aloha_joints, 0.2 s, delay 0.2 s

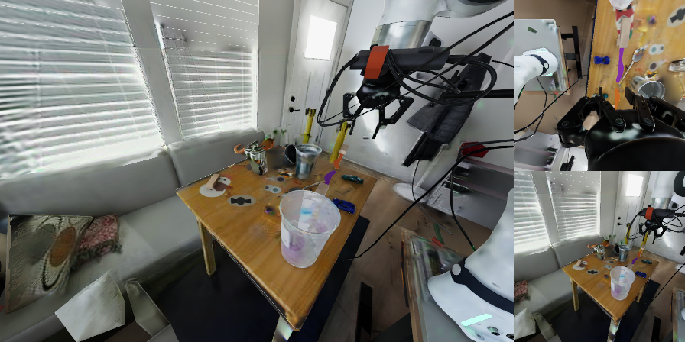R joints -3 -30 3 -124 0 94 90, 390 -3 229, -1 -1 -100, 100 0 -1, 51. Camera 392 505 371, 47 -70 -54, -83 -56 1
[-0.050, -0.529, 0.046, -2.162, -0.006, 1.633, 1.570, 0.57]

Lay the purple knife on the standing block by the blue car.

[-0.051, -0.528, 0.042, -2.161, -0.007, 1.632, 1.566, 0.56]
